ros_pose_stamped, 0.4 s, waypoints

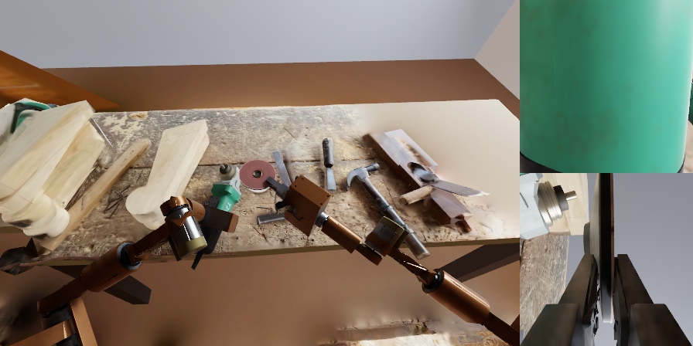R 629 -28 149, 67 74 1, 0 0 100, 5. L 582 131 39, 38 -8 -92, -28 -96 -3, 67. Base. Camera 256 1 681, 61 0 -79, 0 -100 0
right_pose: {position: {x: 0.6294, y: -0.0277, z: 0.1488}, orientation: {x: 0.254, y: 0.658, z: 0.662, w: 0.256}}
right_gripper: {position: 0.0045}
left_pose: {position: {x: 0.5817, y: 0.1306, z: 0.0389}, orientation: {x: 0.970, y: -0.140, z: 0.198, w: 0.011}}
left_gripper: {position: 0.0668}
base: {forward: 0.0000, left: 0.0000, turn_left: 0.000}

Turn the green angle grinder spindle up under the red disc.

right_pose: {position: {x: 0.6605, y: 0.0167, z: 0.1425}, orientation: {x: 0.245, y: 0.664, z: 0.664, w: 0.240}}
right_gripper: {position: 0.0000}
left_pose: {position: {x: 0.5788, y: 0.1181, z: 0.0355}, orientation: {x: 0.951, y: -0.162, z: 0.215, w: -0.149}}
left_gripper: {position: 0.0259}
